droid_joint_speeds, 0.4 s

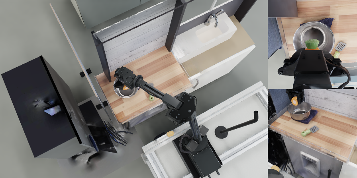R joints 24 21 -4 1 72 27, 342 151 106, -1 -2 -100, -5 -100 2, 35. Camera 35 267 1152, 25 -13 -96, -47 -89 0

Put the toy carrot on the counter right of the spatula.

[-0.01, -0.01, 0.02, 0.00, -0.01, 0.00, 0.55]
